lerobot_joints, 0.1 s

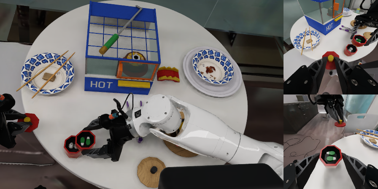R joints -55 -58 26 -104 25 32 33, 312 119 90, 6 83 -55, 100 -7 0, 55. L joints 39 4 -10 -110 -57 13 -28, 367 277 125, 41 -56 -72, -81 -59 -1, 16. Camera 5 141 856, 50 -23 -83, -13 -97 19
{"right_j1.pos": -55.2, "right_j2.pos": -57.6, "right_j3.pos": 25.7, "right_j4.pos": -103.9, "right_j5.pos": 25.3, "right_j6.pos": 32.1, "right_j7.pos": 32.6, "right_grip.pos": 79, "left_j1.pos": 39.0, "left_j2.pos": 4.3, "left_j3.pos": -10.2, "left_j4.pos": -109.9, "left_j5.pos": -57.3, "left_j6.pos": 12.6, "left_j7.pos": -28.1, "left_grip.pos": 23}

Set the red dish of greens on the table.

{"right_j1.pos": -53.3, "right_j2.pos": -52.4, "right_j3.pos": 25.2, "right_j4.pos": -104.0, "right_j5.pos": 25.2, "right_j6.pos": 26.5, "right_j7.pos": 40.0, "right_grip.pos": 22, "left_j1.pos": 39.0, "left_j2.pos": 4.3, "left_j3.pos": -10.2, "left_j4.pos": -109.9, "left_j5.pos": -57.3, "left_j6.pos": 12.6, "left_j7.pos": -28.1, "left_grip.pos": 0}
